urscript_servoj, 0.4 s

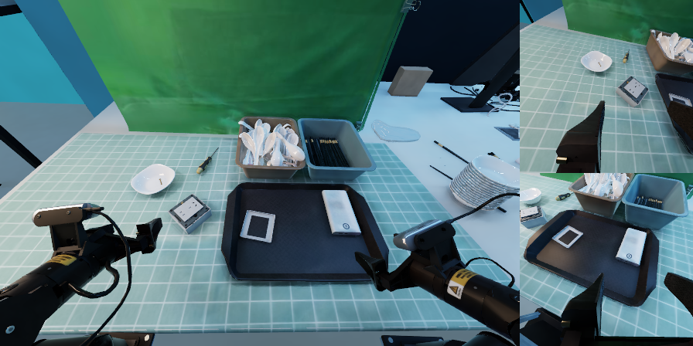R joints 22 31 -11 -1 25 -1, 179 -230 123, 69 26 -67, 38 -93 3, 100. L joints 4 28 -11 -15 22 6, 203 293 149, 82 -2 -57, 8 -99 14, 100. Camera 16 32 521, 68 -1 -73, 1 -100 2
servoj([0.3761, 0.5398, -0.1842, -0.0194, 0.4405, -0.0090]) # right
rq_move(0) # right
servoj([0.0721, 0.4882, -0.2004, -0.2541, 0.3906, 0.1076]) # left
rq_move(0) # left

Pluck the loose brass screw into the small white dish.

servoj([0.6410, 0.8840, -0.3434, -0.1923, 0.4038, 0.1999]) # right
servoj([0.0077, 0.7596, -0.3679, -0.1408, 0.4911, -0.1632]) # left
